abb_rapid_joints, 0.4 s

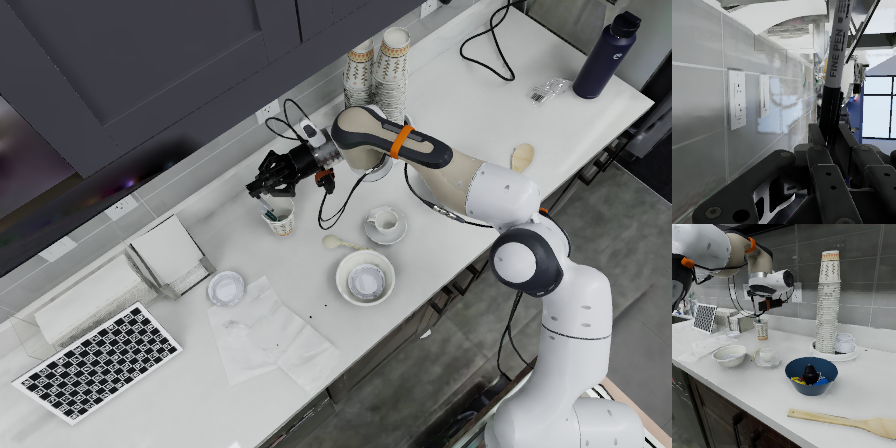R joints -41 54 56 -77 40 123 -102, 792 147 271, 25 94 -23, -97 26 0, 15. Camera 202 323 1241, 36 -25 -90, -63 -77 -5
MoveAbsJ [-41.0,53.6,56.1,-76.7,40.4,123.3,-102.4], vmax, fine, tool0;
g_MoveTo 14.6;

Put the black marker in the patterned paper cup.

MoveAbsJ [-40.7,55.9,55.3,-76.3,39.8,123.6,-104.1], vmax, fine, tool0;
g_MoveTo 0.0;
